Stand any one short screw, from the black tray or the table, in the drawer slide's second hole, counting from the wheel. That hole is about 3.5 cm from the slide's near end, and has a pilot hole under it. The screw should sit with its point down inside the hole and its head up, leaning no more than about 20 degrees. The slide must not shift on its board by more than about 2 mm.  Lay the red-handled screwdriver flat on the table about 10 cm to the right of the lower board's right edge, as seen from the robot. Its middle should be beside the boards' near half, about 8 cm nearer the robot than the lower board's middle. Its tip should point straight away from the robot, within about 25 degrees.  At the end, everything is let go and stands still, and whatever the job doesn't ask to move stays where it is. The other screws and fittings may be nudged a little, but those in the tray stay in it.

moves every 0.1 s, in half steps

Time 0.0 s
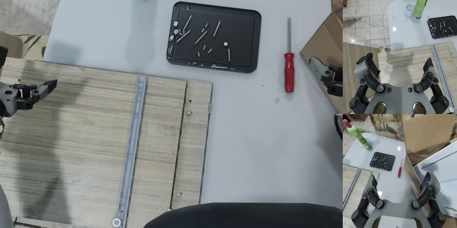C577 R573674311492556583599498511121e614686209 L426707316527558577595496470121e436700200

R498502500494500499500
R496504498488500499500
R490508501473500497500e535442558
R486512500461500494500e579370578
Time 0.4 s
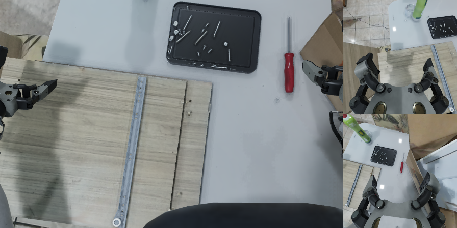C577 R570677310491566575599501511121e616682214 L426707316527558577595496470121e436700200

R493506505454500489500
R505506506448500486500
R503506506444502486500e516314585
R499506506442502486500e485320584
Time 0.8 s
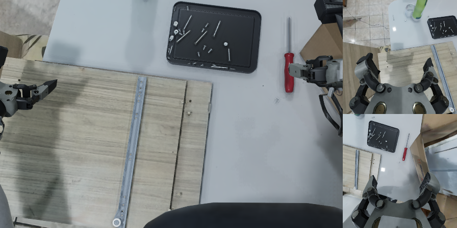C577 R565682308493591542599501514121e625647233 L426707316527558577595496470121e436700200

R497504508438504487500e457326585
R493502511438504487500e429338585
R492502515442502484500e402358580
R490508515448500486500
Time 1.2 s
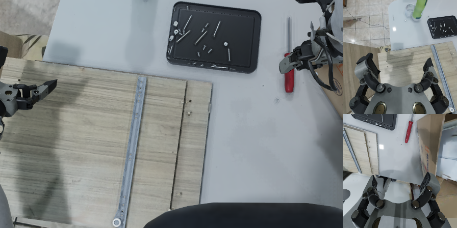C577 R562685308497600502599502513121e614621247 L426707316527558577595496470121e436700200

R488544517468502488500
R489574523490504485500e434498542
R488608515511506489500e476524521
R496622517529508487500
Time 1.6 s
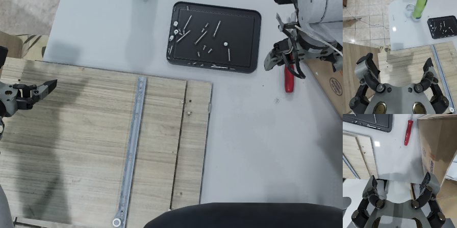C577 R559702314506600497599494508121e601619255 L426707316527558577595496470121e436700200

R501628510533508486500
R501630510532510484500
R499618506529510487500
R494604503525508489500
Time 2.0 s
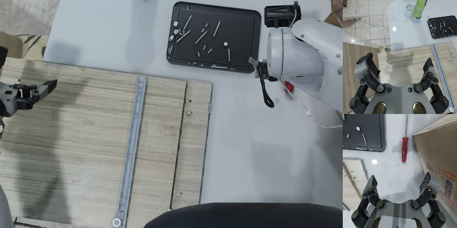C577 R561725318518596521598482497121e602631257 L426707316527558577595496470121e436700200

R494578501519506492500
R494558497511504495500
R494532497506502497500
R500514502
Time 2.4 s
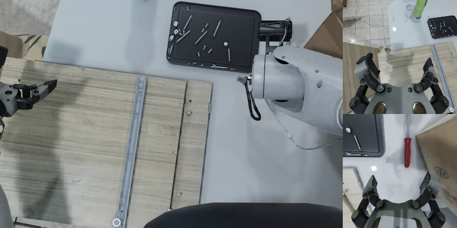C577 R560736318522594528598479492121e599637258 L426707316527558577595496470121e436700200

R500502504
hold
hold
hold
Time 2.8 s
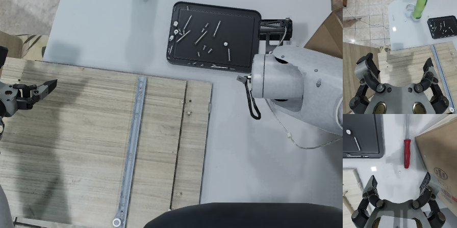C577 R560736318522593528597479492121e599637258 L426707316527558577595496470121e436700200

R506506501502500500460
R512510503502500500460
R531522505500498500460e504494498
R547528509500496500460e508494497
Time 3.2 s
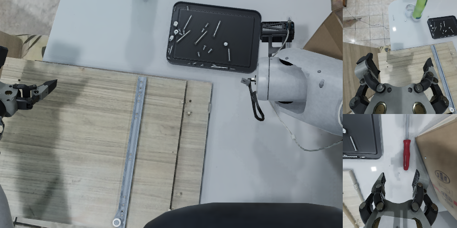C577 R563739319521593529598480494070e600637258 L426707316527558577595496470121e436700200

R550536514500498496460
R538544518500500498476
R524546513500500500491
R513542509
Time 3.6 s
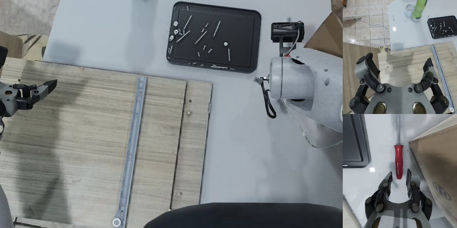C577 R570746322521593529598480494039e600640258 L426707316527558577595496470121e436700200

R507530507
R505522506
R502512504
R500508502
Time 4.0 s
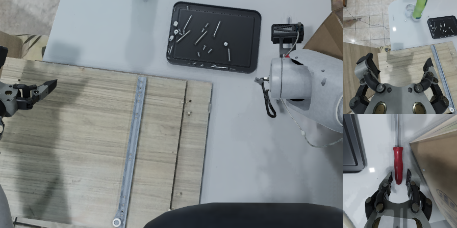C577 R571751323521593529598479494038e598643258 L426707316527558577595496470121e436700200

R498504500e489494505
Re491492505
hold
hold
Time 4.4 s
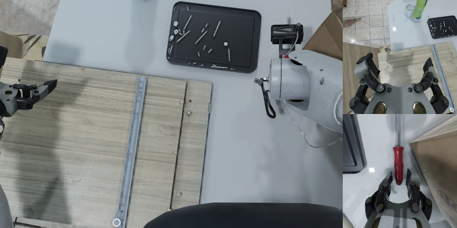C577 R571751323522593529598479494038e597642259 L426707316527558577595496470121e436700200

hold
R500500500500500500471
R500500500500500500471
R500498502500500500483
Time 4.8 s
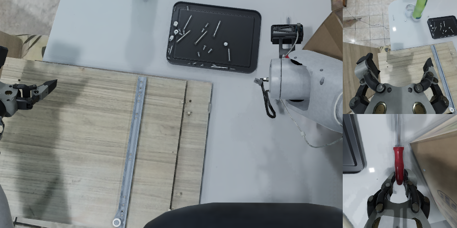C577 R571751323521593529598479494022e597642259 L426707316527558577595496470121e436700200

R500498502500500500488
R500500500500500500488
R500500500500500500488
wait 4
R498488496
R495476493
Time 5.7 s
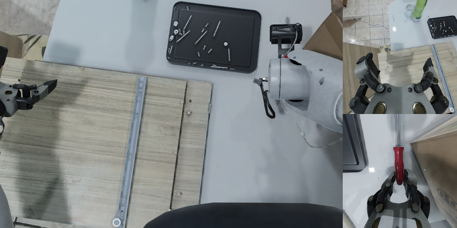C577 R570750323521593529598479495022e598641258 L426707316527558577595496470121e436700200

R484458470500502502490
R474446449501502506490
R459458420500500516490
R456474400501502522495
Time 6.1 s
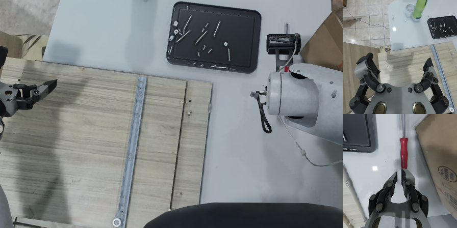C577 R563741311515594530599486494010e606637254 L426707316527558577595496470121e436700200

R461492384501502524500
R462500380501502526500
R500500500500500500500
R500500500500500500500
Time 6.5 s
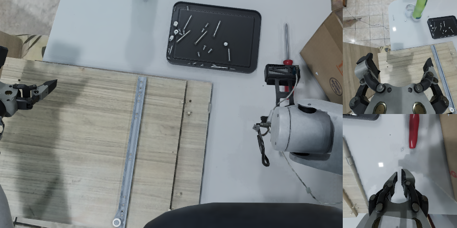C577 R559741298507595531600495494010e614640248 L426707316527558577595496470121e436700200

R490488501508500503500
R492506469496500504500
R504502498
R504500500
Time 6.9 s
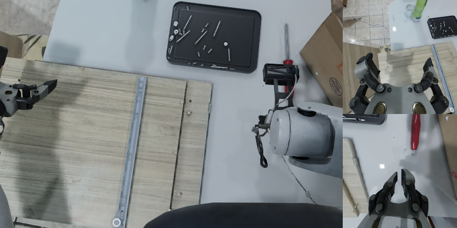C577 R557740297505595532600497494010e615640247 L426707316527558577595496470121e436700200

hold
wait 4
R505500509498500498525
R510500519498500498525
R520498548497500494515
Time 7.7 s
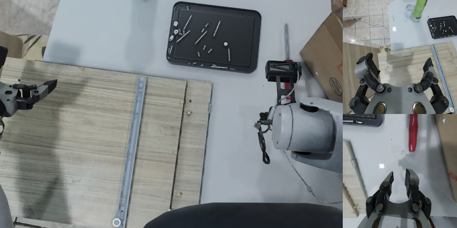C577 R559741299506595530600496494033e614638248 L426707316527558577595496470121e436700200

R528498565493500491500e458462537
R534496587495498489500e443460545
R539496598494498487500
R538510588494500487500
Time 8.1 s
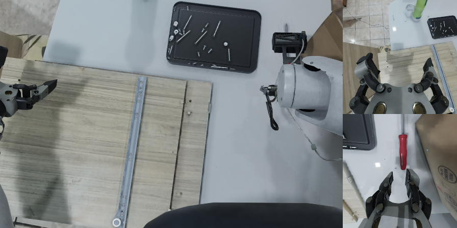C577 R567741315513596524599488495034e604634255 L426707316527558577595496470121e436700200

R531524575497498490500
R517540542497498494500
R512548519
R503542506
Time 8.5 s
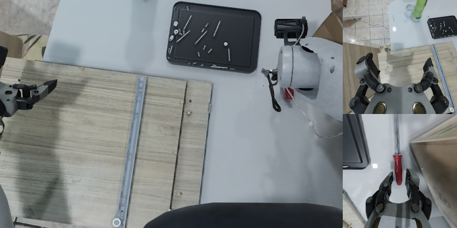C577 R570749323516596523599485495034e597638259 L426707316527558577595496470121e436700200

R502530504
R498516504
R498508502
R498504502
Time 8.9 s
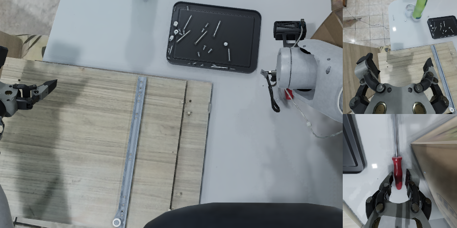C577 R571752324516596523599485495034e596640260 L426707316527558577595496470121e436700200

hold
hold
hold
R498500500500500500474
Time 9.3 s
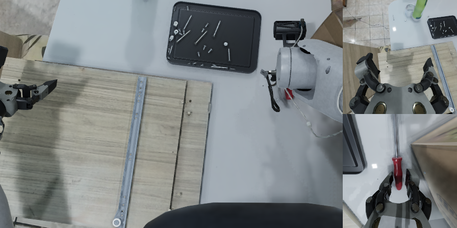C577 R571752324516596523599485495029e595640260 L426707316527558577595496470121e436700200

R498500498500500500474
R498500500500500500485
R500500500500500500487
R500500498500500500487
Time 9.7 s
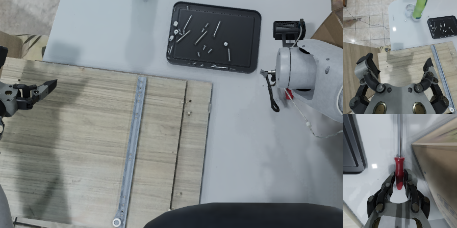C577 R571752324516596523599485495023e596640260 L426707316527558577595496470121e436700200

R500500498500500500487
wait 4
R500486496
R497472494
R481452472500502504490
R468442447501502508490
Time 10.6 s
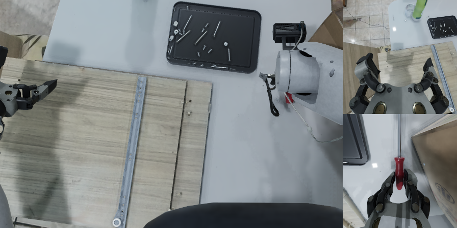C577 R569747320516596522599485495023e598637259 L426707316527558577595496470121e436700200

R452458413502500516490
R449474391502502520490
R451490373498502520490
R455496372500502520490
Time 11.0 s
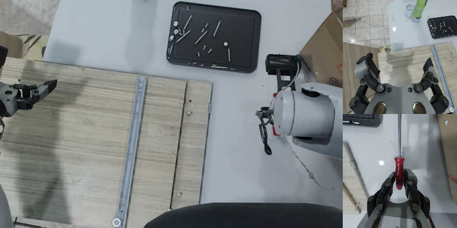C577 R559741300505597524600496494023e611635251 L426707316527558577595496470121e436700200

R453500370500502516490
R453502369499502510490
R447502369498502504490
R449502371e467488532
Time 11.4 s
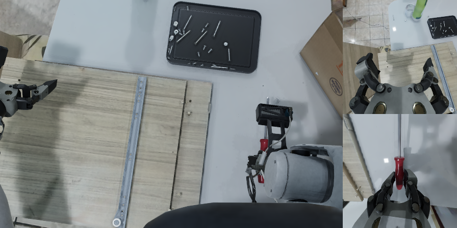C577 R549742270499597524599504490023e616640246 L426707316527558577595496470121e436700200

R448500383
R451504391498498500490
R457516402e460546523
R462524418e451538530
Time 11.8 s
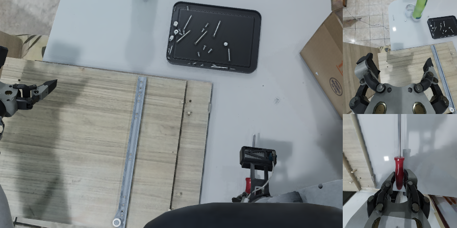C577 R541743252499597524599504489022e610645250 L426707316527558577595496470121e436700200

R476532448
R486540467
R495536491e462506522
R498528496e459490527
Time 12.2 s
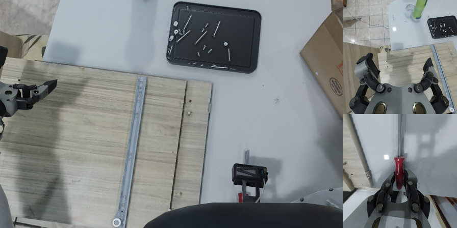C577 R538750244498597523599504490022e603649254 L426707316527558577595496470121e436700200

R501514506
R500508504
R498502504e478486515
R498502504e478486515
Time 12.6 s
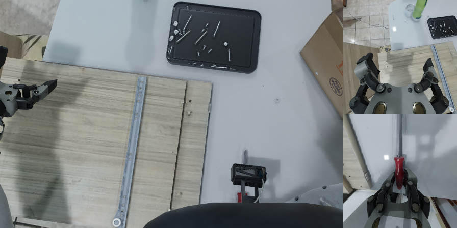C577 R538751244498597523599504490022e599647257 L426707316527558577595496470121e436700200

hold
hold
hold
hold
R500500502502500498518
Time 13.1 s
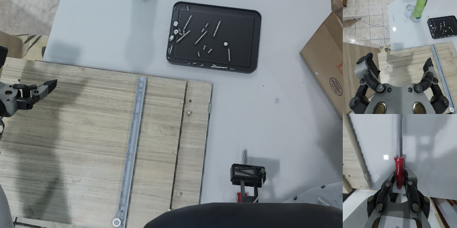C577 R538751244499597523600504491024e598646257 L426707316527558577595496470121e436700200

R500500502502500498518
R498500500500500500513
hold
hold
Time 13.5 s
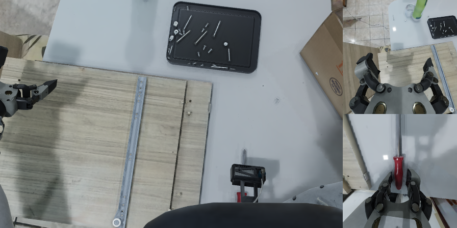C577 R538752244499597523600503491038e598646258 L426707316527558577595496470121e436700200

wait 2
R500486502
R500472502
R506460519498478500500e495422511
R514456537498458500500e491380511
